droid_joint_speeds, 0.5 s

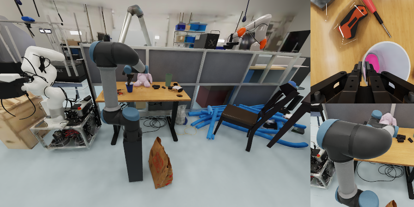R joints -194 -84 107 -124 -74 -97, 577 68 815, 23 23 -94, 97 -12 21, 7. Camera -626 -76 1245, 86 -13 -49, -12 -99 4

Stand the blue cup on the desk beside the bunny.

[0.07, 0.13, -0.35, 0.20, -0.01, 0.03, 1.00]
